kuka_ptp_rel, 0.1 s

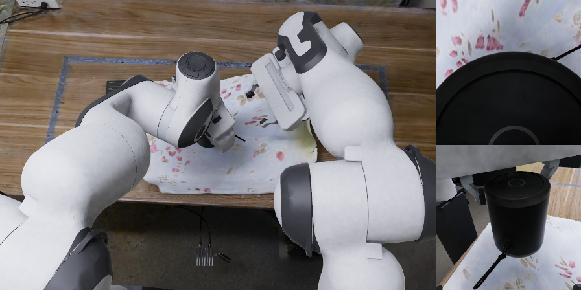R joints 28 21 -29 -116 53 96 -94, 504 -107 217, -35 69 -63, 91 40 -7, 78. L joints -22 3 -4 -136 0 138 68, 450 31 208, -1 0 -100, -75 -66 1, 75. Camera 59 -17 1115, 35 1 -93, 3 -100 1

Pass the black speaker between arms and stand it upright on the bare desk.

R: PTP_REL {A1 0.53, A2 -0.18, A3 0.93, A4 -0.53, A5 0.23, A6 0.87, A7 -0.11}
L: PTP_REL {A1 -0.05, A2 0.13, A3 -0.09, A4 0.17, A5 -0.29, A6 -0.09, A7 0.11}
L: GRIP(70.9)
